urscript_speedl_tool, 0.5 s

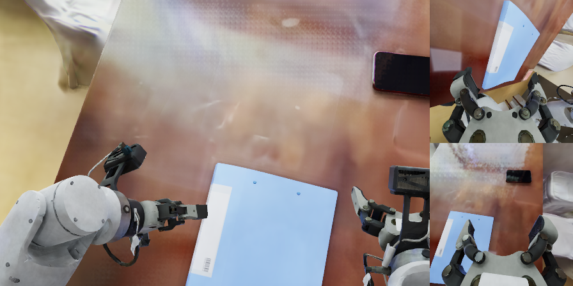R 280 814 192, 7 56 83, 100 0 -9, 121. L -63 893 161, 55 83 11, 81 -56 16, 109. Camera 1015, 0 95 32, 100 0 0

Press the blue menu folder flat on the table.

speedl(in_tool([0.000, 0.000, 0.000, 0.00, 0.00, 0.00]), a=5) # right
rq_move(0) # right
speedl(in_tool([0.000, 0.001, -0.001, 0.00, 0.00, 0.00]), a=5) # left
rq_move(22) # left
